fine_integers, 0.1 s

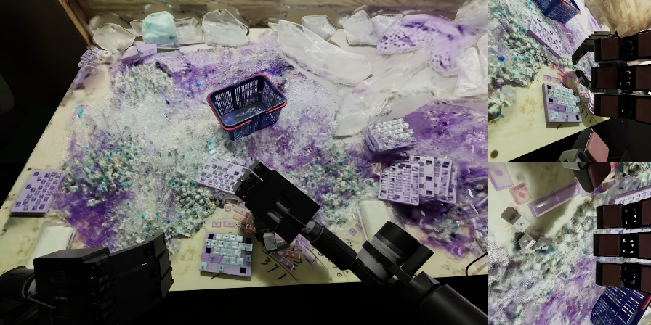R 436 -42 53, 3 84 -53, 99 4 11, 33, tips -23 92 160, -33 124 153, -39 146 130, -37 164 104. L 238 158 150, -54 -73 -42, -64 68 -35, 31, tips -19 -100 155, -32 -131 149, -39 -149 123, -38 -168 97. Camera 215 1 619, 53 -3 -85, -3 -100 2
43628,-4157,5297,-15523,-17146,-9734,3304,-2289,9239,15993,-3310,12429,15304,-3927,14564,12991,-3674,16414,10370,23804,15805,15035,5584,-20374,8254,3139,-1931,-9983,15539,-3243,-13095,14881,-3925,-14859,12290,-3837,-16769,9720

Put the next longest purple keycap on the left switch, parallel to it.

43229,-5945,4268,-16749,-16287,-10255,3208,-2363,9194,16047,-3290,12485,15355,-3929,14563,12991,-3659,16467,10412,23786,15801,15035,5583,-20371,8258,3047,-1975,-9959,15582,-3242,-13067,14857,-3942,-14813,12256,-3848,-16737,9698
